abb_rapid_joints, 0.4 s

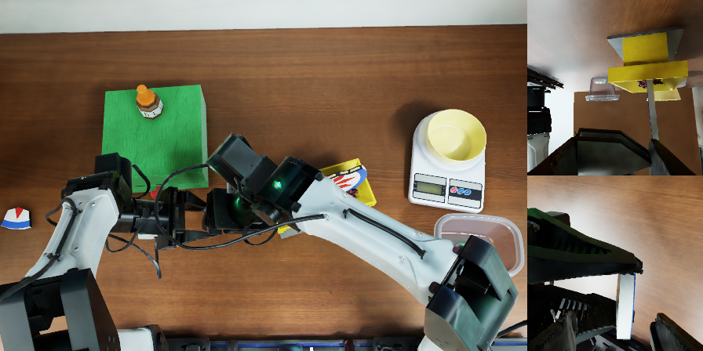R joints 51 104 85 -47 -20 50, 222 128 156, -4 51 -86, 8 -85 -51, 42. L joints 10 87 48 -61 57 -73, 231 145 132, 5 -85 -52, 100 3 5, 45. Camera 28 40 906, 35 1 -94, -1 -100 -1
T_ROB_R: MoveAbsJ [51.3,104.1,84.8,-47.3,-20.0,50.5], vmax, fine, tool0;
T_ROB_R: g_MoveTo 41.6;
T_ROB_L: MoveAbsJ [9.6,87.5,48.4,-60.8,57.4,-73.0], vmax, fine, tool0;
T_ROB_L: g_MoveTo 44.6;

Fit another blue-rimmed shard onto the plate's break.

T_ROB_R: MoveAbsJ [51.3,106.1,85.0,-47.3,-19.8,50.4], vmax, fine, tool0;
T_ROB_R: g_MoveTo 41.8;
T_ROB_L: MoveAbsJ [9.6,87.5,48.4,-60.8,57.2,-73.0], vmax, fine, tool0;
T_ROB_L: g_MoveTo 38.4;
